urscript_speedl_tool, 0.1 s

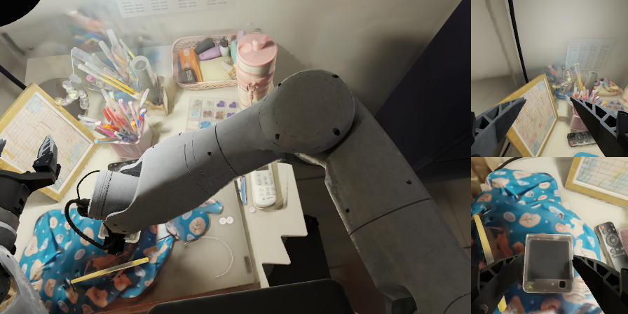R -250 772 157, -34 94 5, 13 -1 99, 77. L -383 582 263, -9 34 94, 100 0 9, 78. Camera 827, 0 93 38, 100 0 0

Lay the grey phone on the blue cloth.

speedl(in_tool([-0.004, -0.001, -0.003, 0.00, 0.00, 0.00]), a=5) # right
rq_move(0) # right
speedl(in_tool([0.000, 0.000, 0.000, 0.00, 0.00, 0.00]), a=5) # left
rq_move(0) # left
